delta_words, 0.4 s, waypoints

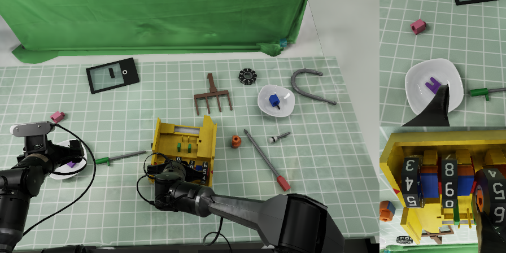R -33 761 244, 5 85 53, -99 -1 11, 16. L -326 664 266, -8 76 64, 99 -1 12, 76. Camera 860, 0 90 44, 100 0 0

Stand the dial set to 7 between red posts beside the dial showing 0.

R left 2 down 14 away 3 tipaway 1 close 16 L right 0 tipaway 0 open 1
